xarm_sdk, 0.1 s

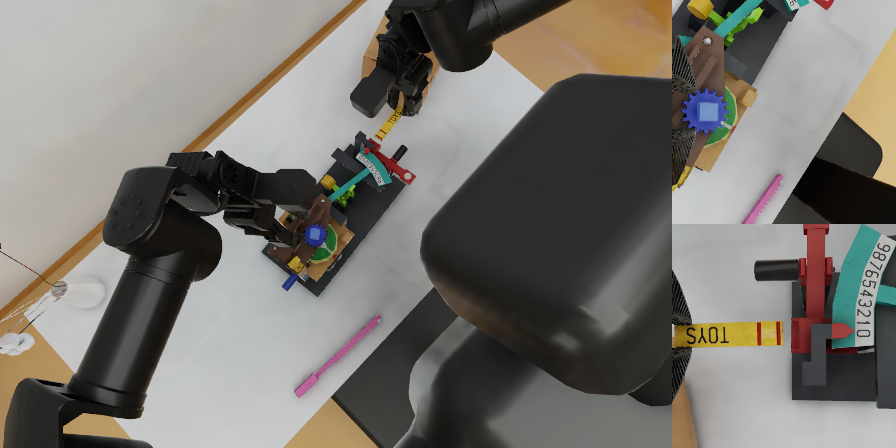R 348 -267 166, -9 -3 -100, 99 13 -9, 17. L 293 52 259, -38 -25 -89, -59 80 2, 27. Camera 140 119 1049, 14 -14 -98, -70 -71 0
right.set_servo_cartesian([347.9, -267.0, 166.3, -174.8, 0.9, 97.3])
right.set_gripper_position(152)
left.set_servo_cartesian([292.9, 52.2, 258.8, 178.4, -27.2, -142.8])
left.set_gripper_position(241)

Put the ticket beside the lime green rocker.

right.set_servo_cartesian([349.0, -264.2, 167.4, -175.2, 1.4, 97.7])
right.set_gripper_position(28)
left.set_servo_cartesian([292.8, 52.2, 258.7, 178.4, -27.1, -142.8])
left.set_gripper_position(239)
